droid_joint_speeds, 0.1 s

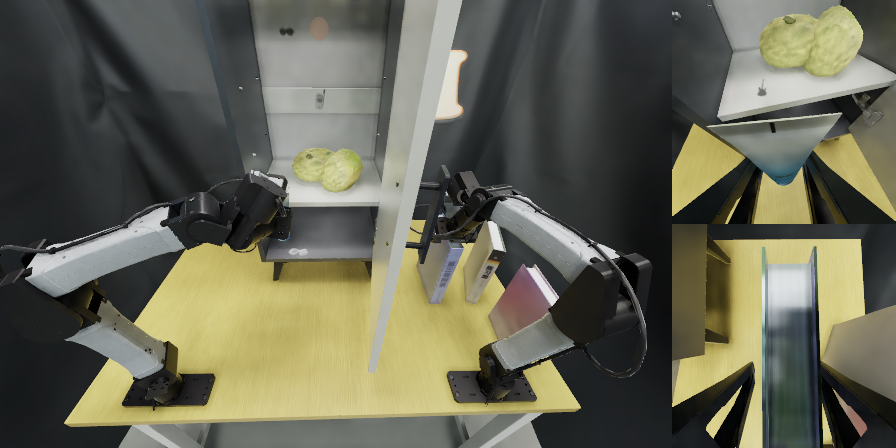R joints 15 78 78 -61 7 13, 321 -338 221, 49 0 -87, 0 -100 0, 68. L joints -68 81 91 -50 -48 -29, 253 123 361, 89 -19 -42, -22 -97 -4, 43. Camera -250 -5 723, 79 -1 -61, -1 -100 0

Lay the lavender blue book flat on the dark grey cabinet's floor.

[0.00, 0.00, 0.00, 0.00, 0.00, 0.00, 0.31, 0.23, 0.20, 0.50, -0.09, 0.15, 0.18, 0.60]
